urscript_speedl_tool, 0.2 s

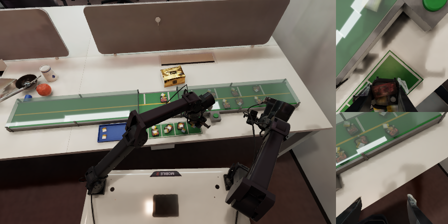R 422 699 404, 27 77 58, 91 0 -41, 57. L 142 813 465, 15 96 22, 72 5 -69, 37. Camera 866, 1 84 54, 100 -1 0

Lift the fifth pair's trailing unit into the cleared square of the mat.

speedl(in_tool([0.000, 0.000, 0.000, 0.00, 0.00, 0.00]), a=5) # right
rq_move(87) # right
speedl(in_tool([-0.014, 0.010, 0.065, -0.02, 0.00, 0.03]), a=5) # left
rq_move(189) # left
